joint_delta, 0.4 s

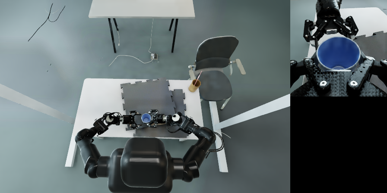R joints 56 -33 4 80 56 7 -31, 332 -12 184, 9 88 -47, 99 -10 0, 78. L joints -41 26 -14 -67 -52 -17 40, 328 23 149, 10 -94 -34, 99 11 -1, 87. Camera 72 -31 1303, 38 3 -93, 3 -100 -1

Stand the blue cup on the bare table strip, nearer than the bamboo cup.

R467405483535522550522495 L458577534431491564479501
